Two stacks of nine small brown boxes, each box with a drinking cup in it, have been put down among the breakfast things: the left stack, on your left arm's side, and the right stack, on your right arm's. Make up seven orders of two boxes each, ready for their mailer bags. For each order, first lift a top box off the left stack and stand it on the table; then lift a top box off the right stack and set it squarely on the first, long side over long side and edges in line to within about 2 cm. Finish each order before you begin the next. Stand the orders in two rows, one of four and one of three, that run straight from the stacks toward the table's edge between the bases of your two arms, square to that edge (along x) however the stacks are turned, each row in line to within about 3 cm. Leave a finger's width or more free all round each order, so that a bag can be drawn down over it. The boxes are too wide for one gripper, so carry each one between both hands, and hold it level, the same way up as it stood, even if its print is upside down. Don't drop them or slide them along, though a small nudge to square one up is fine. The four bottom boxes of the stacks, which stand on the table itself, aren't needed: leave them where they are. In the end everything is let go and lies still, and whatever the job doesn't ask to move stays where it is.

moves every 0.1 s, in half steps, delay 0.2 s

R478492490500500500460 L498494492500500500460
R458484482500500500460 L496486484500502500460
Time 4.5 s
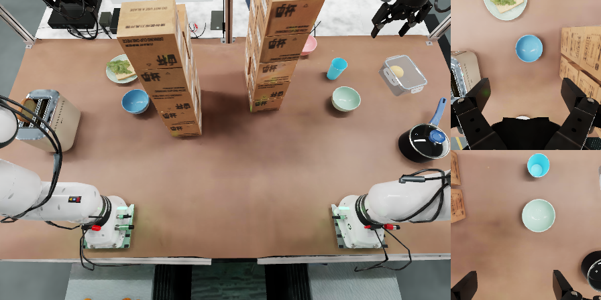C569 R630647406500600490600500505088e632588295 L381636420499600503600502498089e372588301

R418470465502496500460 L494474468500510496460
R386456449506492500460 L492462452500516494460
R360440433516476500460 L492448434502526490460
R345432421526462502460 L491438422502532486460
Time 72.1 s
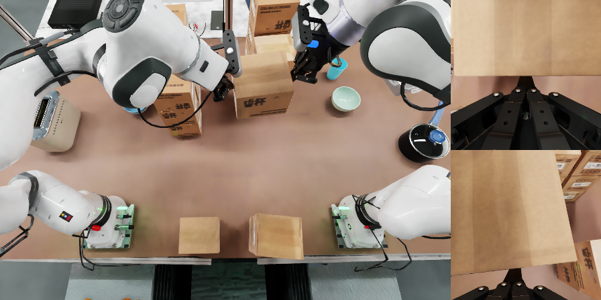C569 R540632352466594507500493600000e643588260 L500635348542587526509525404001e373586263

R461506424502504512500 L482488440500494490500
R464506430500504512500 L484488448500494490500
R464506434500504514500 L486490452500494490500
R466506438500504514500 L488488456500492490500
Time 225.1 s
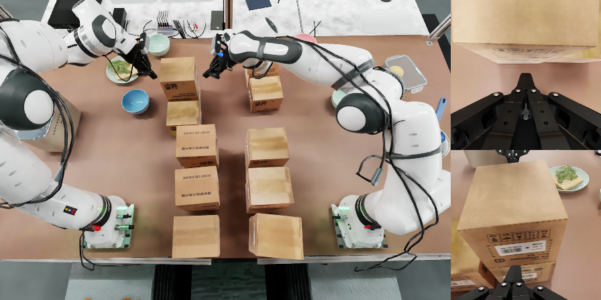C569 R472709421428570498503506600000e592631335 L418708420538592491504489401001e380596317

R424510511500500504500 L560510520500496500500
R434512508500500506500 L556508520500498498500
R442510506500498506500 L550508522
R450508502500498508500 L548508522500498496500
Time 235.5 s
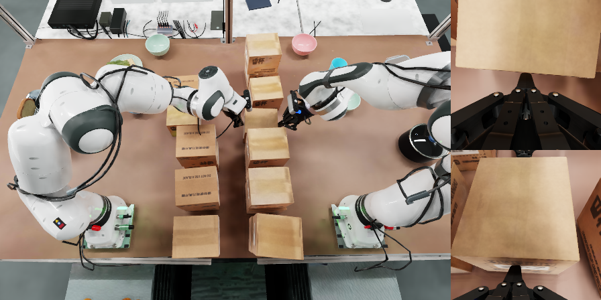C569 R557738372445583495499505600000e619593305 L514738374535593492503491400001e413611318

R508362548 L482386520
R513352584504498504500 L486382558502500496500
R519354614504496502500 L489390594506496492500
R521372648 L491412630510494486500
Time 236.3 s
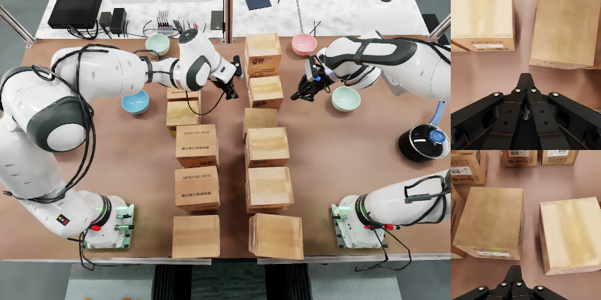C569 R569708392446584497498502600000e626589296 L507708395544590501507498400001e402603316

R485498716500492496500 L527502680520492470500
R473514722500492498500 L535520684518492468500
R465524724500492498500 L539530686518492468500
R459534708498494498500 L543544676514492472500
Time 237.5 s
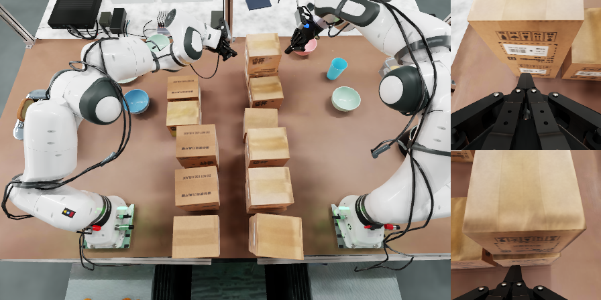C569 R567709453450586497495501600000e622620340 L509707450565573522518514403001e404628340

R482504518 L516520512
R482504522 L514522510
R488496524 L512518510
R492486524 L510510508
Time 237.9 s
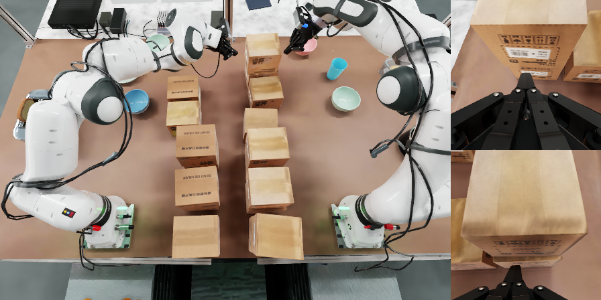C569 R566710452450587495494502600000e622622341 L510708450566572522518514403001e404630341

R498478520 L506502504
R502478512 L502494500
R502484504 L498492498
R502494498 L496494496
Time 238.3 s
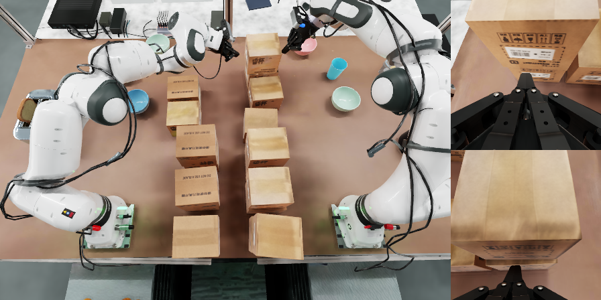C569 R564710455450587496493501600000e621625343 L512710452566571523518514403001e405633342

R502500496 L496498496
R502502494 L496498494
R502502494 L496498494
R502502494 L496498494
R502502494 L496498494
R502502494 L496498494
R502502494 L496498494
R502500496 L496498494
R502498496 L496500494
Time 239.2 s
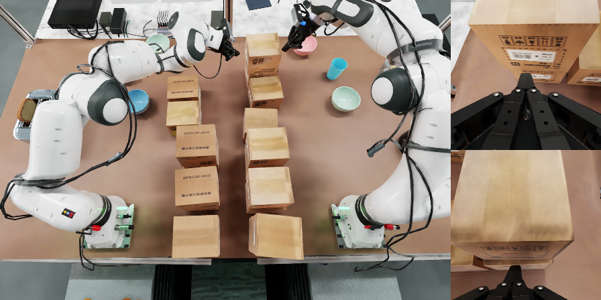C569 R565709456450587496493500600000e621625343 L512710452567571523518515403001e406633342

R502496498 L496500494
R500496498 L496502496
R500496498 L496502498
R500496498 L496502500
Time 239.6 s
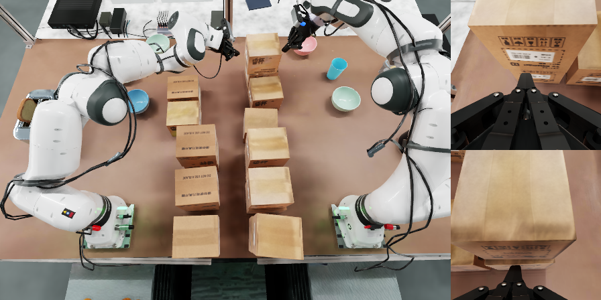C569 R565709456450587496493501600000e621625343 L512709452567571523518515403001e405632342

R500496498 L496502500
R500496500 L496502502
L496500502
hold
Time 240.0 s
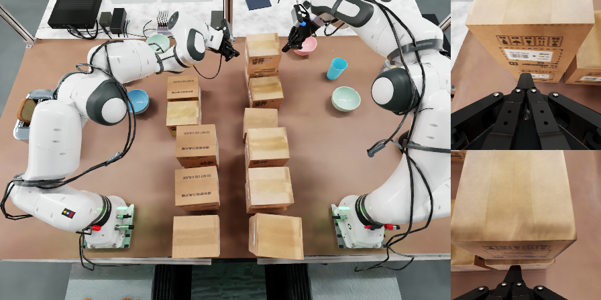C569 R565709455450587496493501600000e621624343 L512710451566571523518515403001e405632342

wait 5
R492500506 L514504508498500502500
R482502512502502498500 L532506518496498502500
R470502514 L550506524
R462504516 L566508530
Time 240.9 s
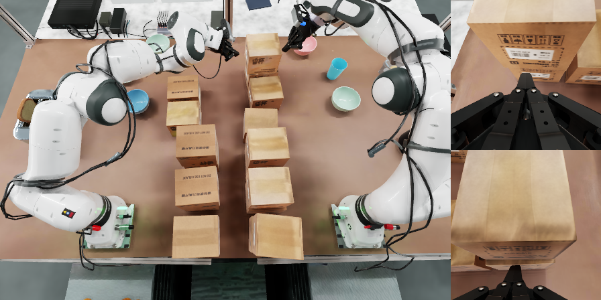C569 R564709455450587496493500600000e621624342 L511710451566572523518514403001e406632342

R452506512502500498500 L570512526
R444506510500500500500 L568518522502500500500
R444506510500500502500 L558520516
R446506512500500504500 L548518512502500498500
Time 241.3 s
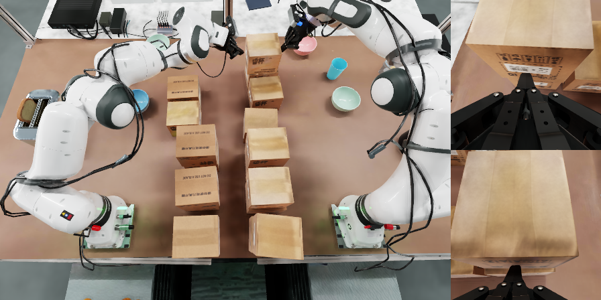C569 R560708455450587497493500600000e620624342 L518708452566572521518512402001e409636342

R450504512 L540514508
R448504510498500506500 L538514504
R450504504498500506500 L532514498
R452502500498500506500 L530512494
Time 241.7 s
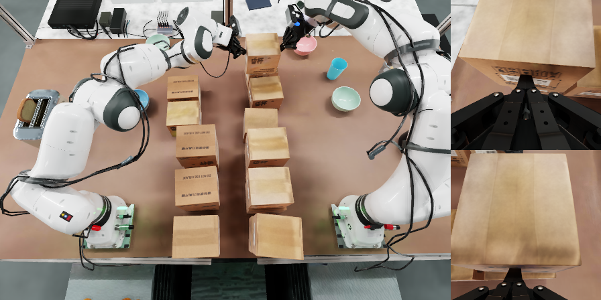C569 R558708455450587497493499600000e619624342 L520708452566572521518512402001e411640342

R452480496498498506500 L524492488
R454456492496498506500 L520470482500502500500
R454430490498498506500 L518446478
R454408488498498506500 L518422476
R456400466498500506500 L520408460
R458400442496502508500 L520404444498502498500
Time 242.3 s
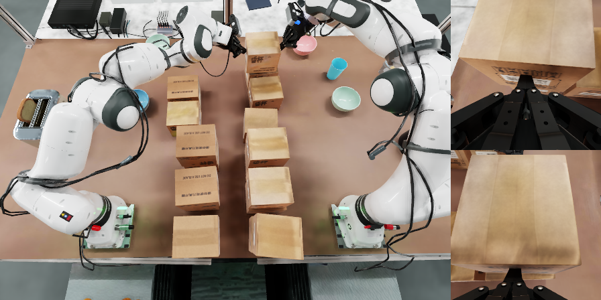C569 R558705455450587498493499600000e619622341 L520705452567571522518513402001e411638341

R453406412496508510500 L519408416498510498500
R451412384496512512500 L519414390498518500500
R449426372496514512500 L517428382498520502500
R451438368496514512500 L515442380498522502500
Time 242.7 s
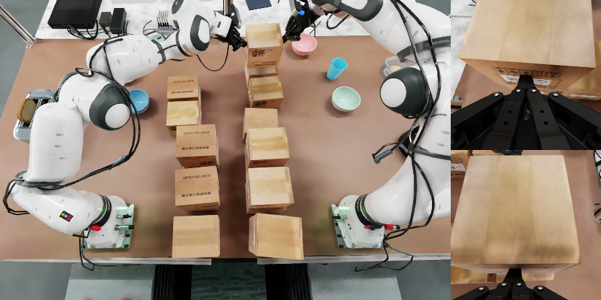C569 R558691450450587500495498600000e620614335 L520692448567571522517514402001e408628338

R453452380496512510500 L517456390498520502500
R455466396496510510500 L519468402500516502500
R457474414496510510500 L521478418500514500500
R458478432498508510500 L524482432502512500500
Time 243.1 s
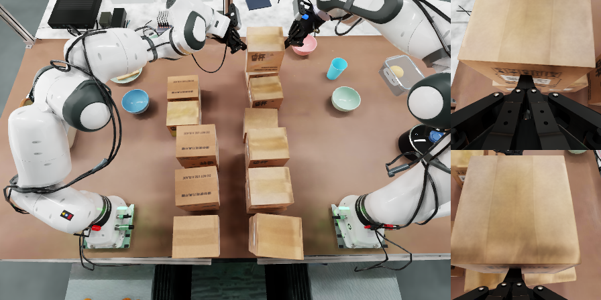C569 R556684434450586502500498600000e622601320 L518684434566573516509513401001e404616331

R458480448498508510500 L526482446502510498500
R458478462498506510500 L528482456502508496500
R458478470498506512500 L530482464502504496500
R458476478500506512500 L532482470502504496500
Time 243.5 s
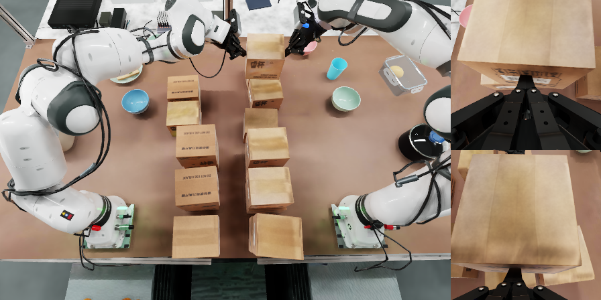C569 R556683424450587502502499600000e623595311 L517683426565575513505513401001e402610327

R456476480500504512500 L534482474504502494500
R456474482500504510500 L536482474504502494500
R454474482500502510500 L538480474504502494500
R454474486500504512500 L540480478504502494500
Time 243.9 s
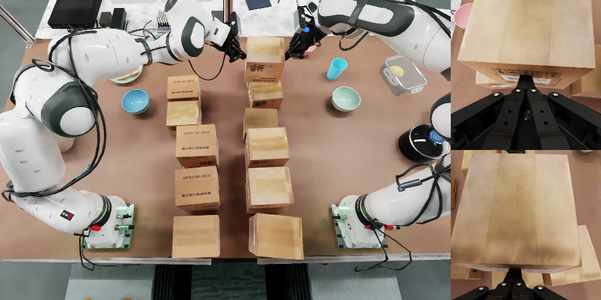C569 R555684420450587502503499600000e623594308 L517684422564576512504513401001e401608325

R454474492500504512500 L540478482504502494500
R454472496500504512500 L540478488504500494500
R454472500500502512500 L542480490504500494500
R454472502500502512500 L544480492504500494500
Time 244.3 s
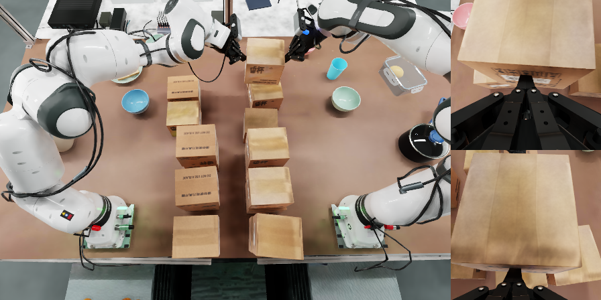C569 R555684418450587503503499600000e623593306 L517684420564576512503513401001e401607324

R454472502500502512500 L544480492504500494500
R454472502500502512500 L542480492504500494500
R454472502500502512500 L542480492504500494500
R454472502500502512500 L542480492502502494500
R454472502500502512500 L542480490502502494500
R454472502500502512500 L542480490502502494500
R454472504500502512500 L542480490502502494500
R454472504500502512500 L542480490502502494500
R452472486500502512500 L542480474
R450472470500502512500 L542480458504502498500
R448474442500502512500 L540484430504504500500
R447476420500502512500 L537484406504504502500
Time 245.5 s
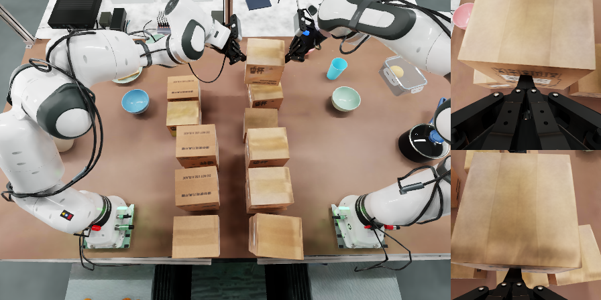C569 R555684417450587502503499600000e623592305 L517684420563576512503513401001e401606323

R448474428500502512500 L537482416
R447474422502502512500 L537484410504502502500
R447476418502502512500 L537488406
R449480420502502512500 L537490408502500502500
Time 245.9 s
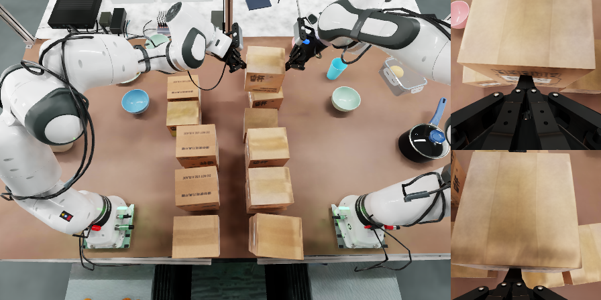C569 R555685407451587502503500600000e624590298 L517685410561578511501514401001e400603318

R449484414502500512500 L539496402
R449488410502500514500 L539498398504502500500
R449486418502500514500 L539498406
R451492416502498514500 L541504404504502498500
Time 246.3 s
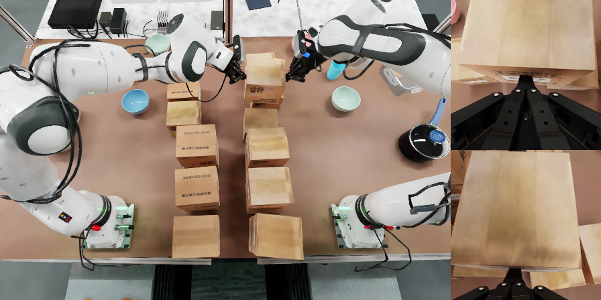C569 R554688395452587502504500600000e625587289 L516687398559580511500514401001e398598312

R451496418504498514500 L541508404
R452496430504496514500 L543506416504502496500
R452502438504498514500 L546512426504502494500
R452506448504498514500 L548516434504504492500
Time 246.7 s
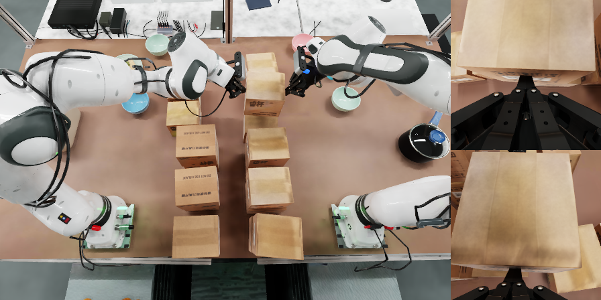C569 R554693382451587501504500600000e627586281 L515692385557582511498515401001e397595307

R450514466502500514500 L552524452504504492500
R450516480502500514500 L554526466504506492500
R448512494502500514500 L558524482504506492500
R450498504502498512500 L560512492504506492500
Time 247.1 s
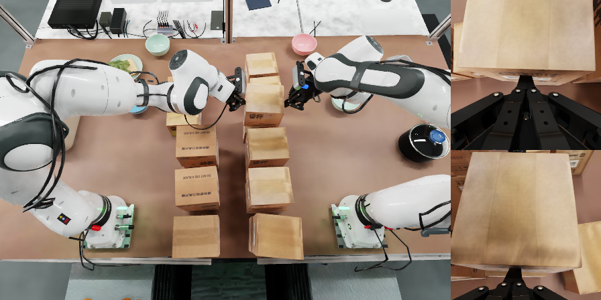C569 R554700374451587502504500600000e627586276 L515699376556582511498515401001e398595305

R448498512500498512500 L564510500504504492500
R446498516500498512500 L564508502504504492500
R442502518500498512500 L566508502504504490500
R440502518500498512500 L566506502504504490500
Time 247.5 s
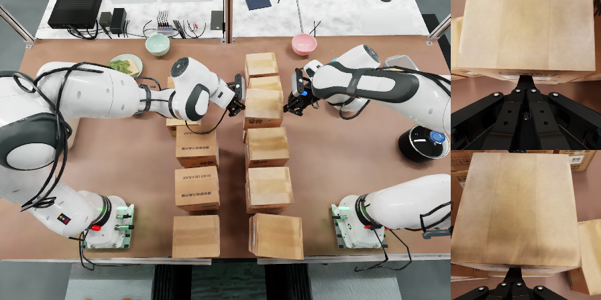C569 R554704371451587502504500600000e627586276 L515704374555582511497515401001e399596306

R440502518498498512500 L568504500504504490500
R440500518498498512500 L568502500502504490500
R438500518500498514500 L570502500502504490500
R438496518500498514500 L570498500502504490500
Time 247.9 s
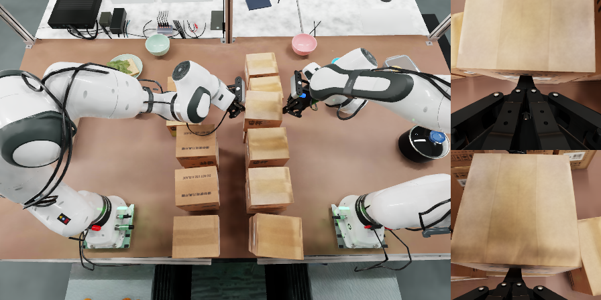C569 R554707371451587502504500600000e626586278 L515707375555583511497516401001e400597307

R438492518500498512500 L568496500502504490500
R438490516500498512500 L568496500502504490500
R438490516500498512500 L568496500502504490500
R438490516498498512500 L570496500502504490500
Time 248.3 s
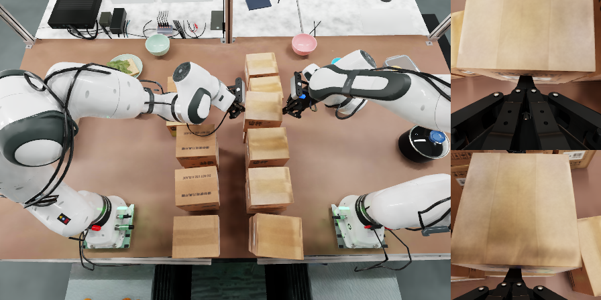C569 R554708371451587503504500600000e626586279 L515708375555583512497516401001e400597308

R438488516498498512500 L570496500502504490500
R438488516498498512500 L570496500502504490500
R438488516498498512500 L570496500502504490500
R438488516498498512500 L570496500502504490500
R438488516498498512500 L570496500502504490500
R438488516498498512500 L570496500502504490500
R438488516498498512500 L570496500502504490500
R438488516498498512500 L570496500502504490500
R458494516498498508500 L548500506502504494500
R480502516498500506500 L526502512502502496500
R498492516498500506500 L508494512
R516482514498500506500 L490484514
R520452512500498506500 L486454512
R522422510500498506500 L486424504
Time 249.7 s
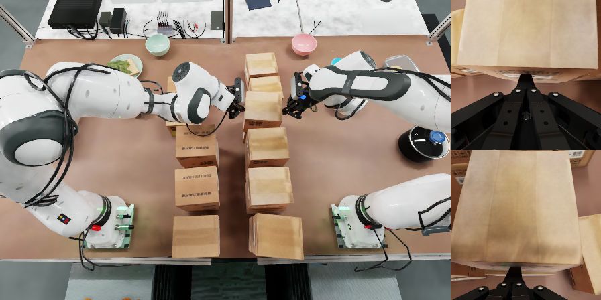C569 R555709371451587503505500600000e626586279 L514709375555583512498516401001e400597307

R520380504500498506540 L490384494502504498540
R516348500500500504540 L492356486500504498540
R520328498500500504540 L480340484500504500540
R526318498502502504540 L466338488500502502540
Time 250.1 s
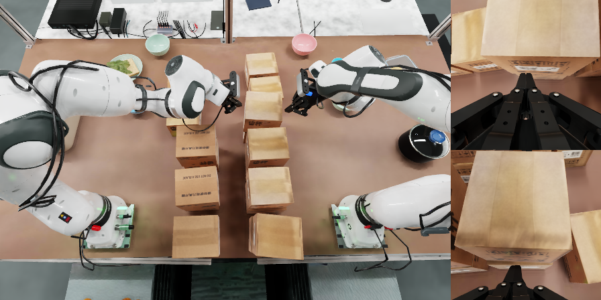C569 R559703372451587502504500600007e628586274 L511701378556582513498517401009e396594304

R538322498500502504540 L450346494500500504540
R548332498500502504540 L440356496500500506540
R546358500500502504536 L444382498500500506534
R542380502500502504523 L450404500502500506520
